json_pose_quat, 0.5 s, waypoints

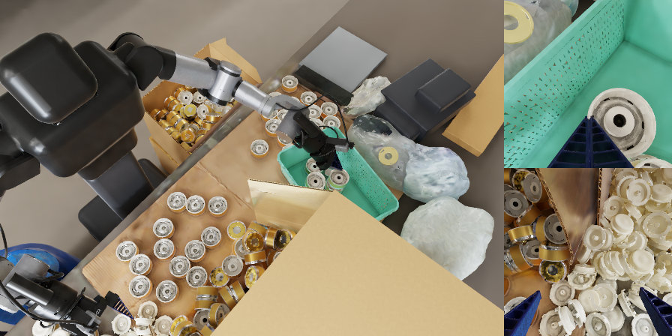R 434 -330 213, 77 19 -61, 25 -97 1, 103. L 571 533 95, 71 25 -66, 34 -94 0, 3. Camera 732 -133 1288, -30 34 -89, 75 66 0
{"right": {"position": [0.434, -0.330, 0.213], "rotation": [0.050, -0.890, -0.116, -0.439], "gripper": 0.103}, "left": {"position": [0.571, 0.533, 0.095], "rotation": [0.069, -0.898, -0.158, -0.406], "gripper": 0.003}}

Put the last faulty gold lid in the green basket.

{"left": {"position": [0.569, 0.532, 0.081], "rotation": [0.072, -0.899, -0.157, -0.403], "gripper": 0.018}}
